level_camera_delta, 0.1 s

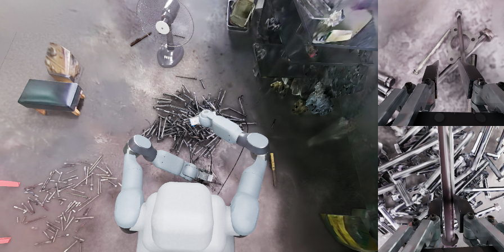R 57 1361 579, -13 91 39, -25 -41 88, 16. L 128 1465 175, 46 89 2, -29 17 -94, 27. Camera 1564, -1 93 36, 100 1 0

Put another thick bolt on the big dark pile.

R500500500500500500484 L530493469492495499501
